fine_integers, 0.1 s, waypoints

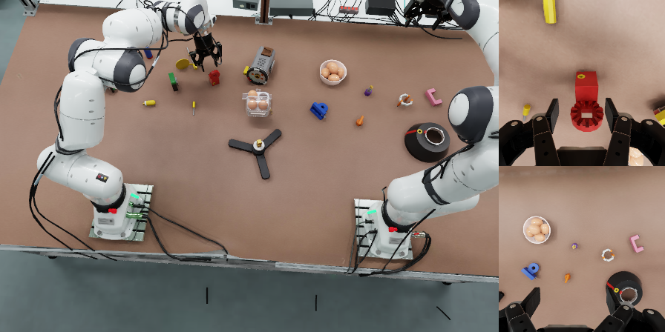R 566 -522 425, -1 1 -100, -7 -100 -1, 88. L 612 230 91, -23 -11 -97, 48 -87 -1, 60. Camera -302 10 1276, 36 1 -93, 6 -100 1
56620,-52225,42481,-31327,1144,143,8818,61223,22975,9100,29695,7707,-3833,6042

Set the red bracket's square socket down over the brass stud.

56620,-52224,42483,-31327,1144,143,8817,61346,22103,8974,29449,7861,-3781,6046
